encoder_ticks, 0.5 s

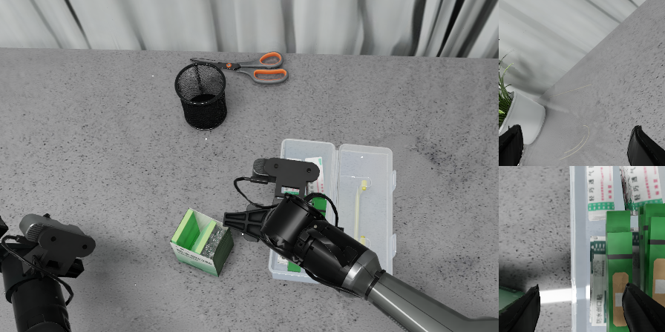R joints 49 101 -88 -16 66 59, 292 -13 83, 38 4 -92, -7 -99 -7, 57. L joints -40 46 -33 77 66 -38, 253 349 188, 87 44 -23, 8 -57 -82, 74. Camera 3 5 859, 45 4 -89, 4 -100 -2
2607,3192,1049,1869,2797,2717,57,1591,2571,1673,2923,2804,1615,74

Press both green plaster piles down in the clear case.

2599,3202,1054,1848,2816,2711,56,1591,2571,1673,2923,2804,1615,74
